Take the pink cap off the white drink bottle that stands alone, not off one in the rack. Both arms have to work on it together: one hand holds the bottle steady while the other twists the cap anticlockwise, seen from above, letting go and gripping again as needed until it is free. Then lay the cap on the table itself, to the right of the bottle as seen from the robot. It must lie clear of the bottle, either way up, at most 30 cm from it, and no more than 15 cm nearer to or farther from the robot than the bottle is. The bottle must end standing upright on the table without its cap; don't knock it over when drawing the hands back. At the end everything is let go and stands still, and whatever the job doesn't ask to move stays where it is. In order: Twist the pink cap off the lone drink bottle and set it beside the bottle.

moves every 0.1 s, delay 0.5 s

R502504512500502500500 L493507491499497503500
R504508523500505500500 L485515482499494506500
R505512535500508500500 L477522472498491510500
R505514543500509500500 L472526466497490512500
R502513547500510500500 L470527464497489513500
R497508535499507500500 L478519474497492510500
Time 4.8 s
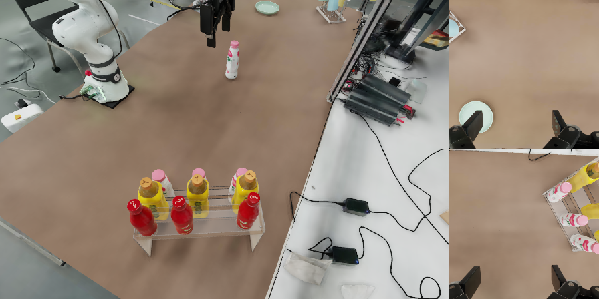C555 R502595403507600495460498408088e401555468 L621593656507599491460494408088e512553710

R496507533499508500500 L478518475497492510500
R496508533499508500500 L476518474497491510500
R498511538499510500500 L472521469497489512500
R498508530498507500500 L477517476498492509500
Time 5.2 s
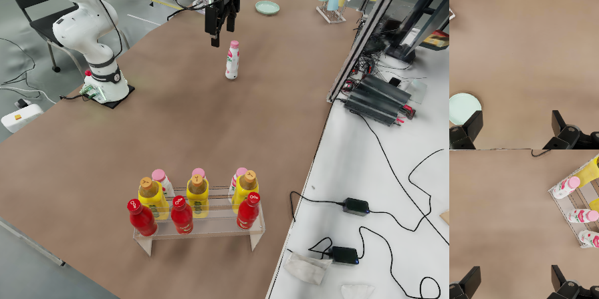C555 R506599411506600496455499411088e400555469 L615599649499599490468490406088e513553709

R498509532498508500500 L477518474498492510500
R498509533498508500500 L476519472497491510500
R499511537498510500500 L474522468496489512500
R498508529498507500500 L480517475497491509500
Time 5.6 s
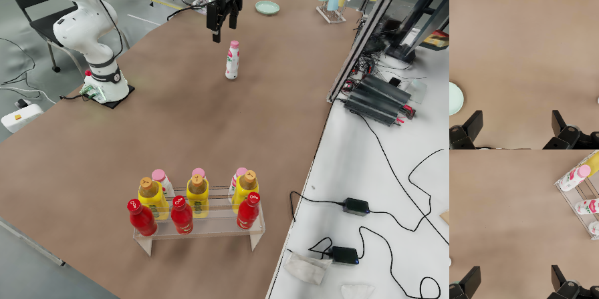C555 R507603422505600497448500414088e397553473 L609605641491599487477485404088e514554708

R498509530498508500500 L480519473497491508500
R498509531498508500500 L479519471497490509500
R499511536498510500500 L475522466497489510500
R498508528498507500500 L481517474497491508500
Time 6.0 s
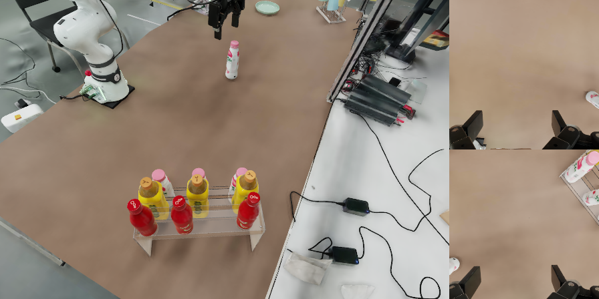C555 R508606432505600497442500418088e396553475 L602611634482597484486482403088e515554706

R498509530498508500500 L481519472497491508500
R498509531498508500500 L479519471497490509500
R499511535499510500500 L476522467497488511500
R498508528498507499500 L481517474497491508500
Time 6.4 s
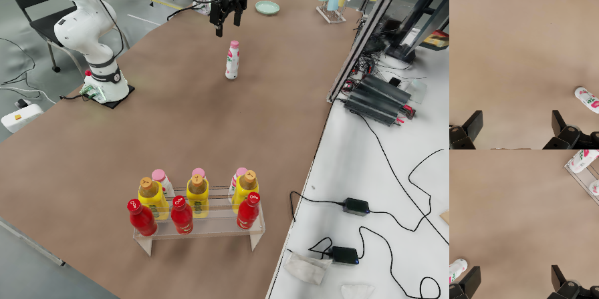C555 R510610441504600497437500422088e395552477 L596617627474595481496479402088e515554705

R499509530499508499500 L481519472497491509500
R499509531499508499500 L479519471497490509500
R499511536499510499500 L476522466497488511500
R498508529499507499500 L481517474498491508500
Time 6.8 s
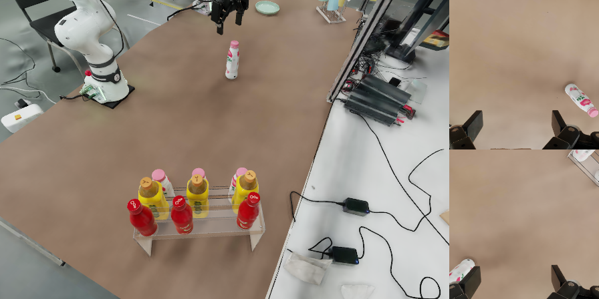C555 R511614451502600497432499427088e394552479 L590623619467592477506477403088e516555704

R499509531499508499500 L480518473498491509500
R499509532499508499500 L479518471497490510500
R500511536500510499500 L477521466497488511500
R500508529500508499500 L482517474498491508500
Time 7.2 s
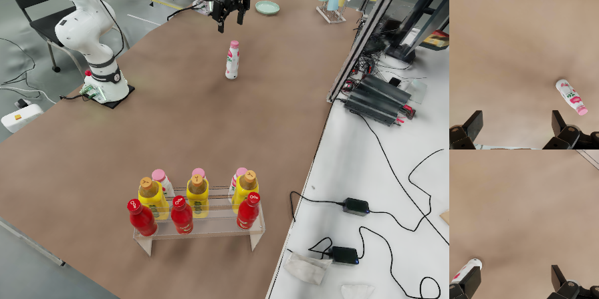C555 R513618460502600497427499432088e394552480 L584630612461588472516476404088e517555702

R501510530500508499500 L481519473498491509500
R502511532500508499500 L479519471497490510500
R503514537500510500500 L476521467497488511500
R503511530500507500500 L482517475498490508500
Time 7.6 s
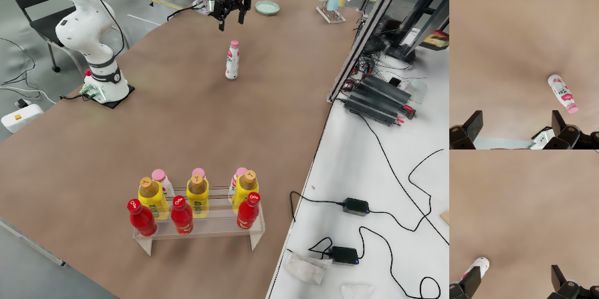C555 R514621470501600497422499437088e394552482 L578636604455583467526476406088e518556701

R504513531501508500500 L481519474498490508500
R507515532501508500500 L480519472498490509500
R508518536501510500500 L477521467497488511500
R507515529501507500500 L482517474498491509500
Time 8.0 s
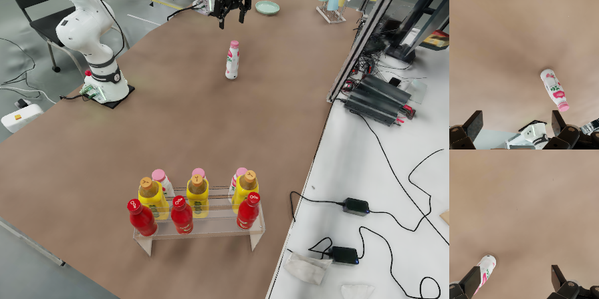C555 R514625479501600497418499443088e394552483 L572642596451578461535477409088e519557699

R507516531501508500500 L481519474499491509500
R508516532501508500500 L481519472498490510500
R508518537501510500500 L478521467498488511500
R507514529500507500500 L483517475499491509500
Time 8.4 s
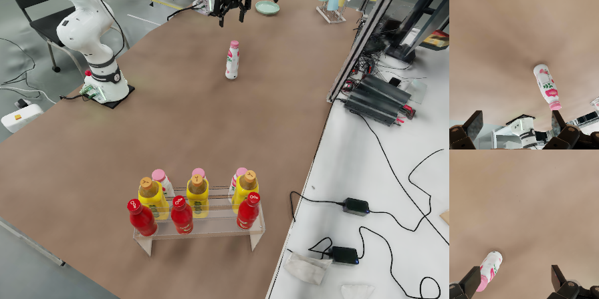C555 R515628488501600497414499449088e395552484 L566648589448572455545479413088e520558696

R507516530500507500500 L481520474499491509500
R508517530500508499500 L481520472498490510500
R509519534500510499500 L479522468498488511500
R507516526499507500500 L483518475499491508500
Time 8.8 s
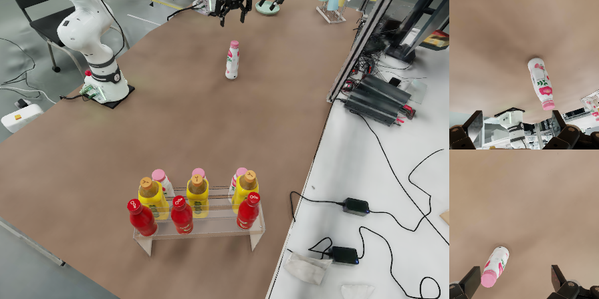C555 R516633497500600498411499455088e398553484 L560654581445566449554482418088e521559693

R507518527499507500500 L482520475499491508500
R508519528499508500500 L482520472498490509500
R510522532499509499500 L479523469497489511500
R509517525499507499500 L484519476498492508500
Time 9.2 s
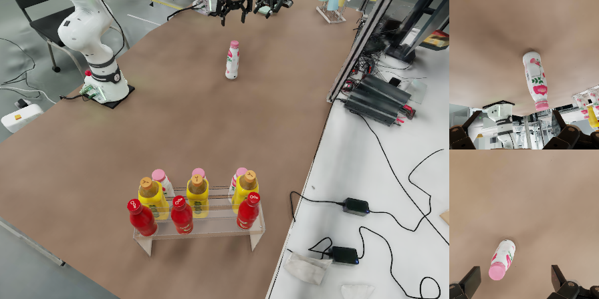C555 R518638507500600499408500462088e401554485 L554660573443559443562486423088e523562690

R509520525499507499500 L483522476498492508500
R509521524499508500500 L485521474497492507500
R509522524499508500500 L485521473496491507500
R508520523499507500500 L485520475496493506500
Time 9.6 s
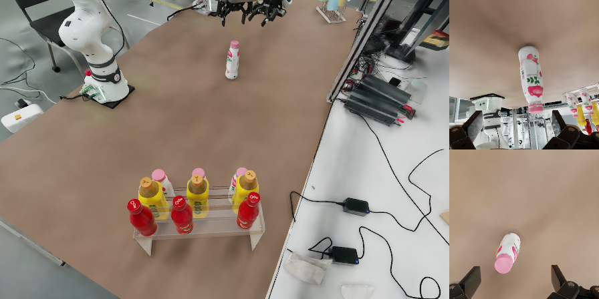C555 R518643516500600500405500468088e404555486 L548666566443553437570492429088e525564686

R508519519499505499500 L487518478497495504500
R508516513499503499500 L491515481498497501500
R507513509 L495510482498498500500
R506511506 L497507482498498499500
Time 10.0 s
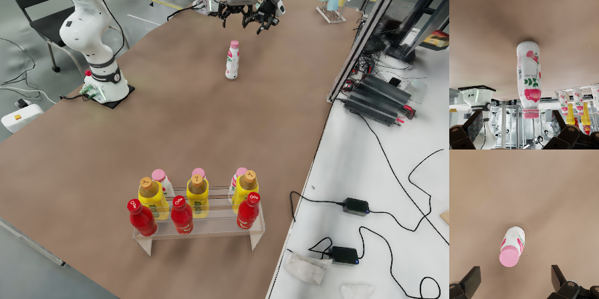C555 R520649523500600501403500475088e408556487 L542673559443547432576498435088e528568681

R505510505 L498506484497498499500
R505509505 L498506485497499498500
R504509506 L498506486498499498500
R504509506 L498506486
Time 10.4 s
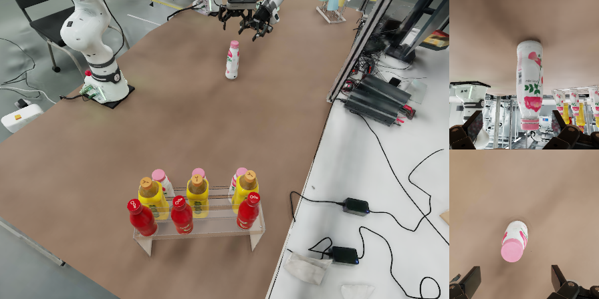C555 R521655529499600501402500479088e411558487 L537679555444543430579502439088e529571678

R503508505 L499505486
R503506504 L500503488
R503504502 L501502490
R503502501 L502500492497499499500
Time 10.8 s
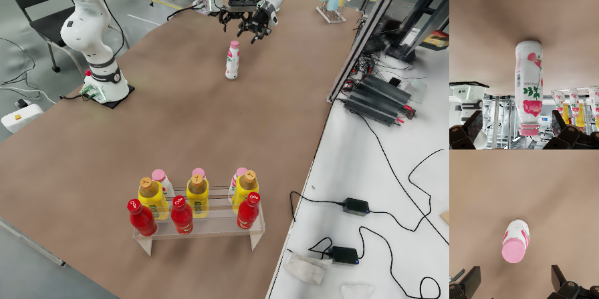C555 R521658530499600502402500479088e413559487 L536681552444543429579502439088e530573676

R502501501 L502500493497499499500
R502501501 L502499493497499499500
R502501502 L502499493
R501501502 L501499494
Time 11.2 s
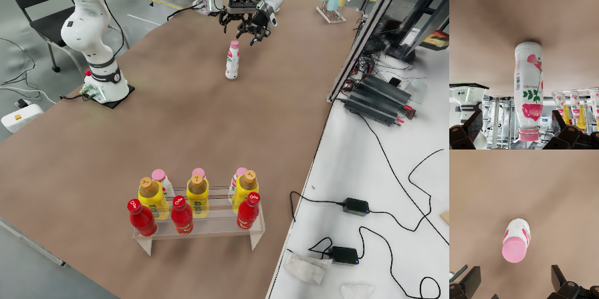C555 R521660531499600502402500479088e414559487 L535683551444544429579502439088e530574674

L501500496
L500500497
hold
hold
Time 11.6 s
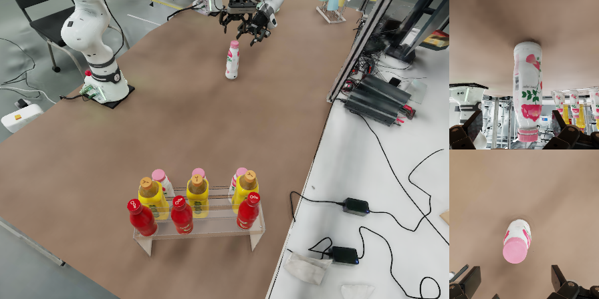C555 R522660531500600501402500480088e414560487 L535683550444543429579502439088e530574674

hold
hold
hold
R502503497 L497504492
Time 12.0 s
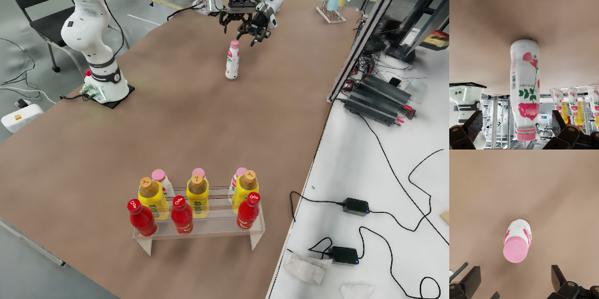C555 R522660531500600500402500480088e414560488 L535683549445542428580500439088e531575673

R503507494 L493508483
R504513493 L485514473
R504518492 L479519465
R503517493 L482518468
R501518494500500500476 L483518469
R499516495500500500476 L486515472
R498514495500500500476 L488513475
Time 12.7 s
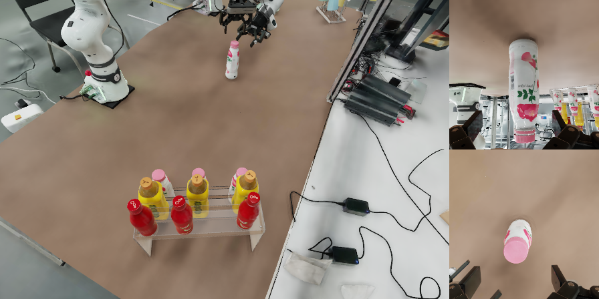C555 R522661531500600500402500480088e415560488 L534683547445542428580500440088e531576672

R498512495500500500492 L490510479
R498510495 L492508482
R498508495 L494506485
R498507495 L495505487
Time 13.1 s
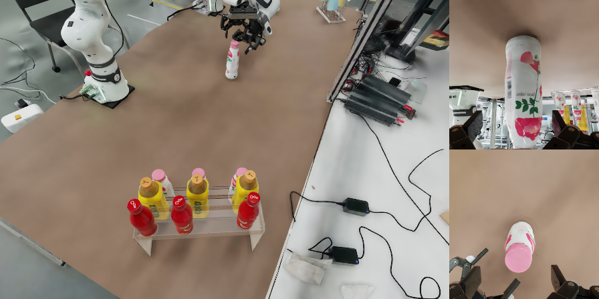C555 R524666530500600500402500480080e417561487 L528689538445543428579500439088e530581666

R498506496 L496504489
R498506496 L496504490
R498506496 L496503490
R499506496 L496503490
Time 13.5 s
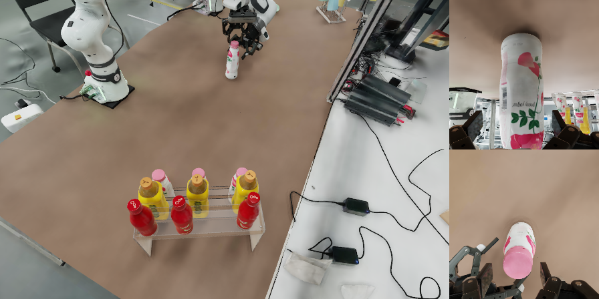C555 R524670530500600501402500480064e418562487 L524692532445543428579500439088e530586662

R499505496 L497502491
R499504496 L499501494
R498502496 L500500496
R498501496 L501500497
